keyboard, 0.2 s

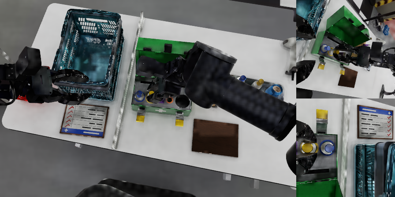R 12 801 299, -42 91 5, 12 0 99, 19. L -183 653 262, 74 65 19, 25 -1 -97, 45. Camera 913, 0 94 33, 100 0 0

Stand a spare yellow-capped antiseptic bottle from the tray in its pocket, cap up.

R> f5 x13
